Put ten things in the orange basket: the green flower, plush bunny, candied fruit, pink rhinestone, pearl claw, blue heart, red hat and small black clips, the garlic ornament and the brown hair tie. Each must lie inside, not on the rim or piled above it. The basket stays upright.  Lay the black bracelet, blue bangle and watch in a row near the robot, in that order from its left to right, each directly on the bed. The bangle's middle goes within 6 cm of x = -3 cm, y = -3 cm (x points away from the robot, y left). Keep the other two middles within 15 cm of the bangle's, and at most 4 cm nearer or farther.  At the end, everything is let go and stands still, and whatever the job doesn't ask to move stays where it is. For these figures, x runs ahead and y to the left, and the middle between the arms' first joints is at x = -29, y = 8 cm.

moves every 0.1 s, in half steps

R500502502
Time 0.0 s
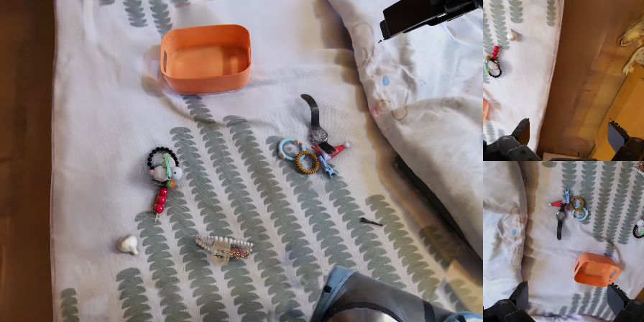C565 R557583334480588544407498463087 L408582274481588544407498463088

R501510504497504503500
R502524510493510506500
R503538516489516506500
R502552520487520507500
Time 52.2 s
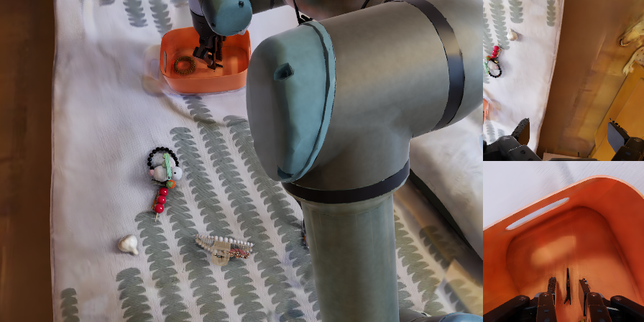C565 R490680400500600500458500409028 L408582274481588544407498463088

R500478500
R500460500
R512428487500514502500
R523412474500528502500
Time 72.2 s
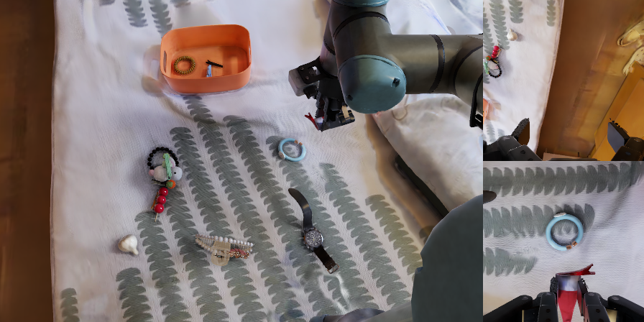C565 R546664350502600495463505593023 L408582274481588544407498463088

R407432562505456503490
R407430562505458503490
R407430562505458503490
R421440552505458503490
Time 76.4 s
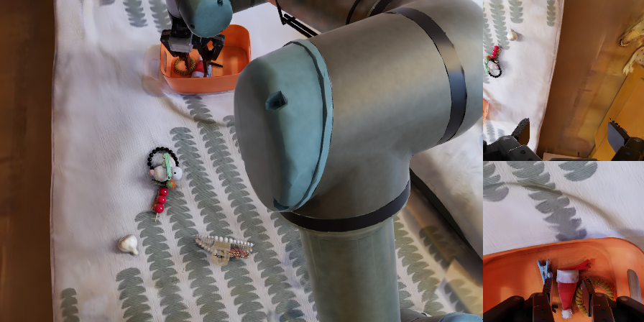C565 R481673392501600499401501512036 L408582274481588544407498463088

R491410469500482502500
R487418450500474502500
R485442440500472500500
R489472457500482500500
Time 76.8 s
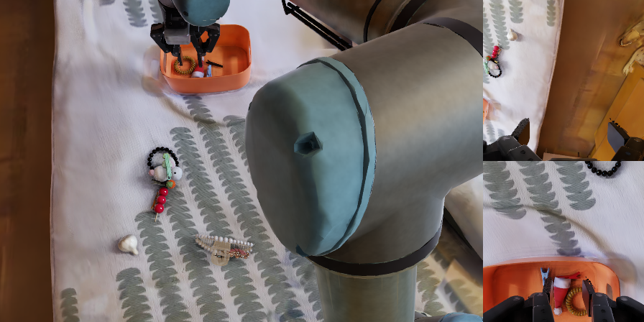C565 R478660384500600499400500498036 L408582274481588544407498463088

R494486483502492500500
hold
hold
hold
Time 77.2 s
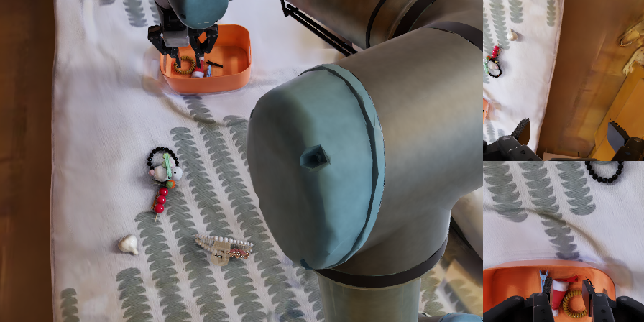C565 R478659383500600500400500496036 L408582274481588544407498463088

hold
hold
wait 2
R491504479
R471516426500494500500
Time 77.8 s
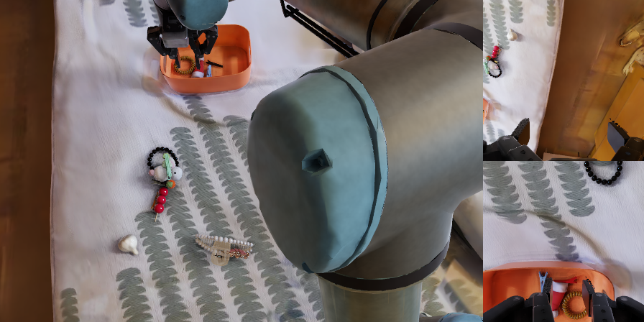C565 R477659381500600500400500496036 L408582274481588544407498463088

R450530359500486500500
R443542308500478500500
R452544291500478500500
R469540312500480500500
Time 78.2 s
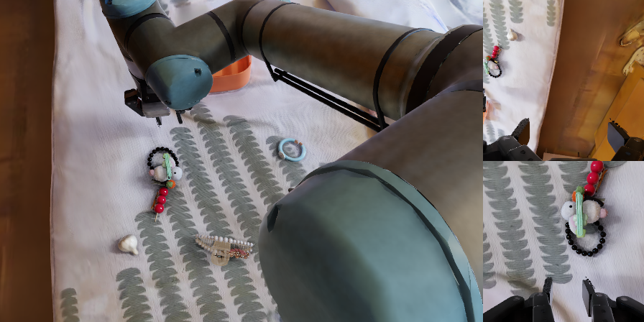C565 R468667348500600500401500484036 L408582274481588544407498463088

R486528370500488500500
R495514440500494500500
R499504486
hold
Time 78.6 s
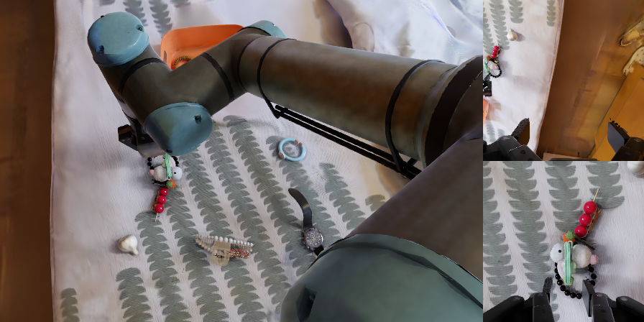C565 R467669336500600500402500480036 L408582274481588544407498463088

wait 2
R500504498500498500495
R501506494500498500495
R502508489500496500500
R501510487
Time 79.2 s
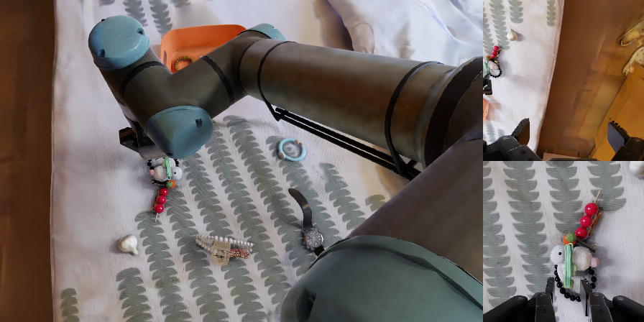C565 R467670335500600500402500478031 L408582274481588544407498463088

R500508492
R501508494
R501510494
R501510494498498500500
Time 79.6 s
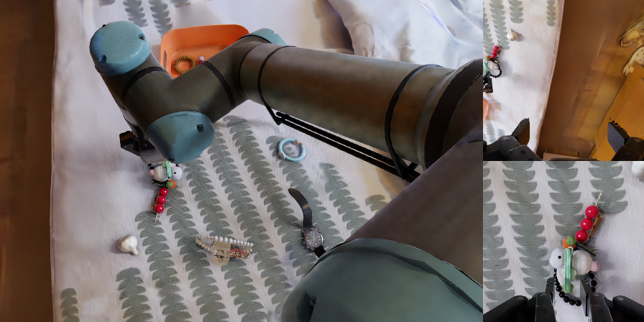C565 R467671334500600500403500478031 L408582274481588544407498463088

R501510496
R501508496
R502508498
R502508498
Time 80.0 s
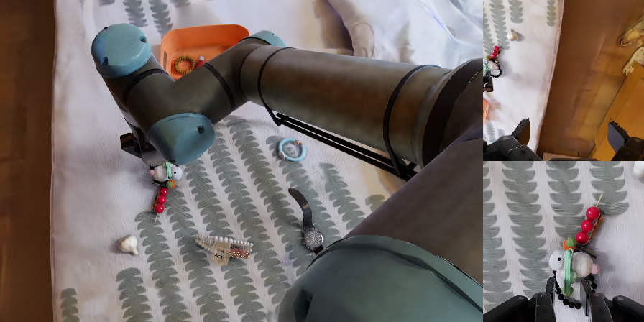C565 R467672333500600500403500477031 L408582274481588544407498463088

R502508498
R502508498
R500508498
R500508498
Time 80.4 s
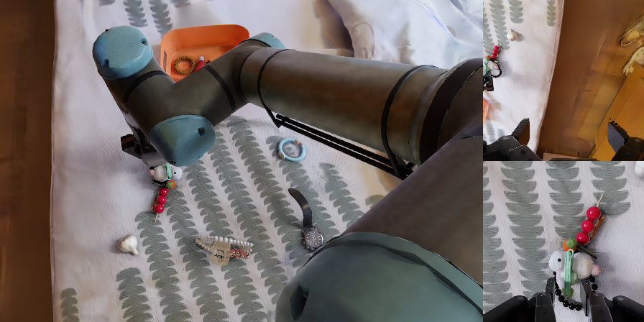C565 R467673333500600500403500477031 L408582274481588544407498463088

R502506498
R502504498
R502504498
R500504500
R500504500
R500506498
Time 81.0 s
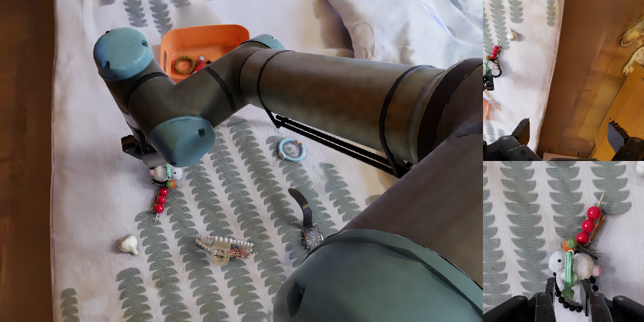C565 R467674333500600500403500477031 L408582274481588544407498463088

R500504498
R502504498
R502504498
R502504498
R500504500
R500506500
R500506500
R500504500
